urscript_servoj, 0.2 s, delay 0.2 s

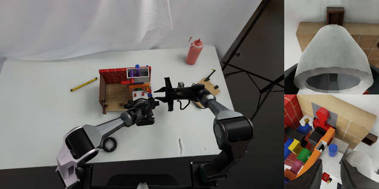R joints 10 106 -58 73 48 25, 367 -92 133, 26 75 -61, -86 -10 -50, 24. L joints -55 115 -84 31 54 103, 328 -7 119, 49 6 -87, -8 100 2, 78. Camera -7 -10 940, 42 0 -91, -3 -100 -1
servoj([0.1717, 1.8436, -1.0172, 1.2761, 0.8408, 0.4342]) # right
rq_move(193) # right
servoj([-0.9550, 2.0011, -1.4579, 0.5452, 0.9439, 1.8041]) # left
rq_move(57) # left

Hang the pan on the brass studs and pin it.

rq_move(192) # right
servoj([-0.9244, 1.9371, -1.3545, 0.5377, 0.8419, 1.9030]) # left
rq_move(161) # left
